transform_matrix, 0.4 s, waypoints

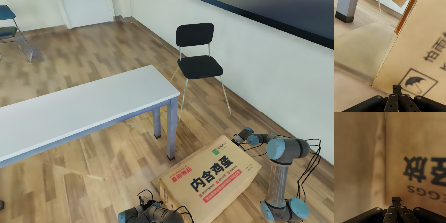R 592 -304 48, 5 77 -63, -8 64 77, 0. L 507 349 37, 3 -89 -45, -87 -24 42, 0. Camera 30 570 1442, 63 -36 -69, -50 -87 0
right matrix: -0.996 -0.080 0.045 0.592 -0.016 0.635 0.772 -0.304 -0.090 0.768 -0.634 0.048; gripper: 0.000
left matrix: 0.484 -0.875 0.028 0.507 -0.381 -0.239 -0.893 0.349 0.788 0.421 -0.449 0.037; gripper: 0.000

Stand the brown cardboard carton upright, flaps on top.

right matrix: -0.996 -0.079 0.046 0.591 -0.016 0.643 0.766 -0.296 -0.090 0.762 -0.641 0.044; gripper: 0.001
left matrix: 0.488 -0.872 0.029 0.507 -0.376 -0.240 -0.895 0.345 0.788 0.426 -0.445 0.037
